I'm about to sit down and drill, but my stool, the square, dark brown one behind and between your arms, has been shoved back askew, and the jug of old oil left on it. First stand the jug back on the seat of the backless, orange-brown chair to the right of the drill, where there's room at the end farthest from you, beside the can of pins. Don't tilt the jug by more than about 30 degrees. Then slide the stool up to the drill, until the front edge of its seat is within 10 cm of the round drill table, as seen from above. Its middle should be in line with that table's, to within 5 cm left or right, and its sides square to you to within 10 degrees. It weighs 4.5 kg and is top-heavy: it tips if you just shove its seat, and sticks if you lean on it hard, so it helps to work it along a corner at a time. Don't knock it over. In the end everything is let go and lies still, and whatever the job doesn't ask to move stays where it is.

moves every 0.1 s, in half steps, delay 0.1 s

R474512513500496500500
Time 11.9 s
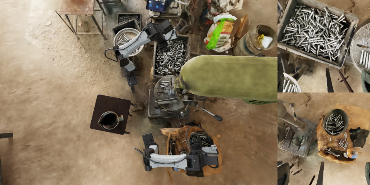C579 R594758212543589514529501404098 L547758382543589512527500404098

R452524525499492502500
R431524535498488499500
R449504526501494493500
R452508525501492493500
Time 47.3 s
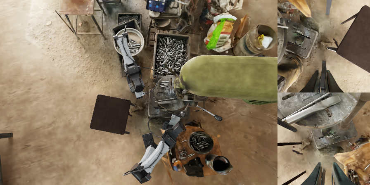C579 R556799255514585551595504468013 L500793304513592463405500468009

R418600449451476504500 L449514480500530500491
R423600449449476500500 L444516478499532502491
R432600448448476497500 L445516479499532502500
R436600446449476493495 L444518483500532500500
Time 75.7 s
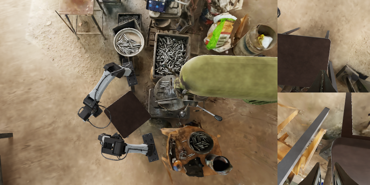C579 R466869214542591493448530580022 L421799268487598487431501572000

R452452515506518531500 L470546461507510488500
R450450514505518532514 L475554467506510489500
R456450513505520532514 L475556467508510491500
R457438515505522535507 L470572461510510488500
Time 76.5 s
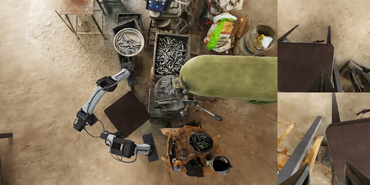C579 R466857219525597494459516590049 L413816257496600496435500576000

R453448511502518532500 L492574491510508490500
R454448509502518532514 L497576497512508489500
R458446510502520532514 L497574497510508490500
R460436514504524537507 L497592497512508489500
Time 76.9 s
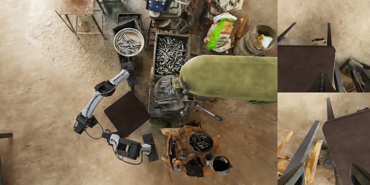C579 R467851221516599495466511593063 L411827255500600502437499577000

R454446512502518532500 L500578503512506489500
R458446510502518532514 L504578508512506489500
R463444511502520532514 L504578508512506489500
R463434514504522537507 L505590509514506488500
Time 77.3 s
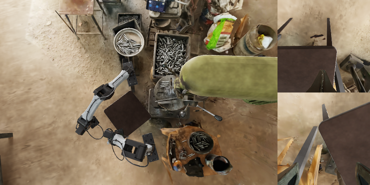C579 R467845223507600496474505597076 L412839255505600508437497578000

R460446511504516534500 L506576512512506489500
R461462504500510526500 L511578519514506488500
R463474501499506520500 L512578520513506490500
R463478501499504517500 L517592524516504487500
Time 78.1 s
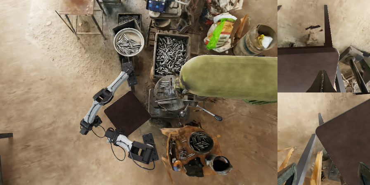C579 R465840224496600498482501598080 L415859260514597520438493578000

R480488502501500508500 L522578533514504488500
R486492504 L522576530513504490500
R489494504 L519580528512504492500
R492496504 L522594533512504492500
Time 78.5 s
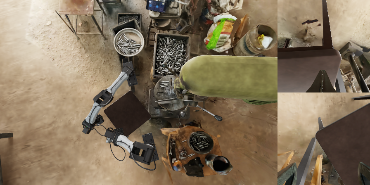C579 R463838224493600498483501598080 L418868263518595525437491578000

R496498502 L519580528509504492500
L512566517505504497500
L507560511501504498500
L505562509
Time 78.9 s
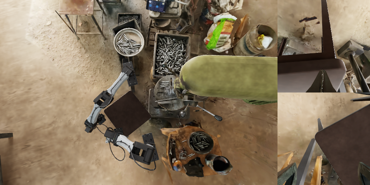C579 R462838224492600498483500598080 L420879266520594528437490577000

L508558512501504498500
L505552509
L505542509
L508542512501504498500
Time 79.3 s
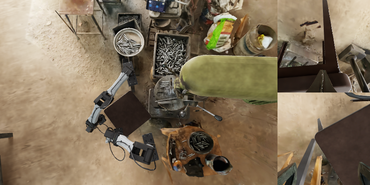C579 R462838224492600498483500598080 L419884266519595526437491577000

L505542509
L508540512
L512540517504504495500
L510538516
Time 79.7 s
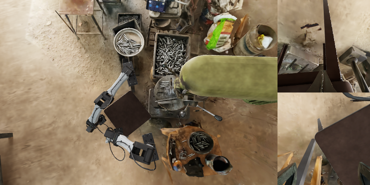C579 R462838224492600498483500598080 L419887265518595525438491578000

L510530513
L512526517505504497500
L513526518507504495500
L513524518507504495500
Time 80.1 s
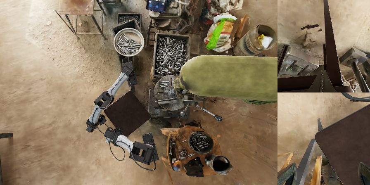C579 R462838224492600498483500598080 L418888265517596524438492578000

L510526516505504497500
L508522512
L505512507
hold
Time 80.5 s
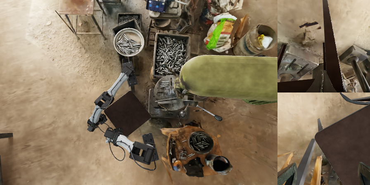C579 R462838224492600498483500598080 L420892267519595526438491578000

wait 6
L505498504501498498500
L509500508504498495500
L516504513507498495500
L519506515507498495500
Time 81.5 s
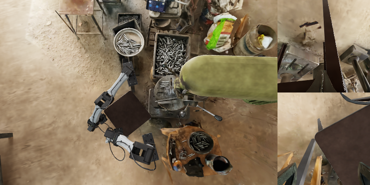C579 R462838224492600498483500598080 L420892267520594527439491579000

L523512519508498493500
L530518524509498492500
L536524529512498489500
L542528534513498487500
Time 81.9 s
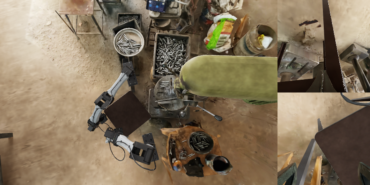C579 R462838224492600498483500598080 L421892268521594528439490579000

L548530539515498484500
L558532546518498481500
L569536555520500478500
L580540564526500474500
L581538575528502471500
L580536582531506471500
L583534595531508471500
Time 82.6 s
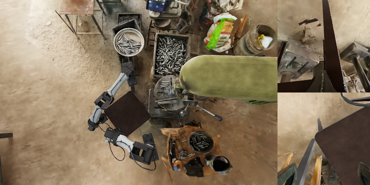C579 R462838224492600498483500598080 L422893269521594528440490579000

L588532607531510471500
L593526618531512474500
L596522623531514474500
L594514622531514474500
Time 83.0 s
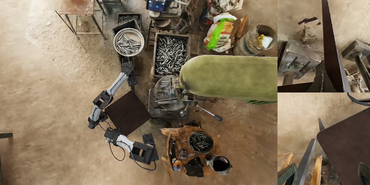C579 R462838224492600498483500598080 L422894272523594527443490582000

L592504610527514476500
L603502611528510474500
L602496613528512474500
L598502607527512473500
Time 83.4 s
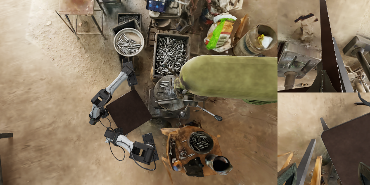C579 R462838224492600498483500598080 L425895282526592529450487585000

L592500590519512477500
L595494586518512478500
L599492590519512477500
L603492598521512473500
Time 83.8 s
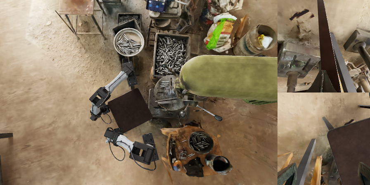C579 R462838224492600498483500598080 L428896290526592528456486589000

L606490598521512473500
L607490591520512475500
L599488575519508477500
L600488570519506477500
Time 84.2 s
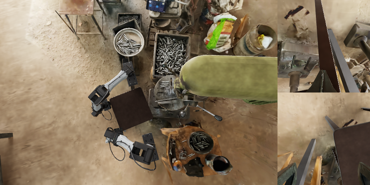C579 R462838224492600498483500598080 L431896299528592529464483592000

L598490566519506479500
L598490566520506478500
L597490565520504475500
L596488562520504475500
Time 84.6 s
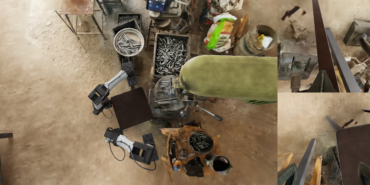C579 R462838224492600498483500598080 L433895302526592529468480592000

L593488560517502475500
L593488560516502477500
L595488561516502477500
L595488564519504477500
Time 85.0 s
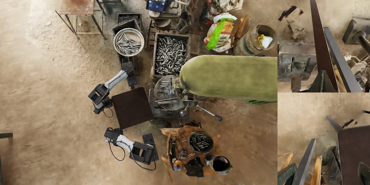C579 R462838224492600498483500598080 L434895304525592530471478593000

L596488562518502474500
L593488557517502473500
L590488551517500473500
L589488549514500473500
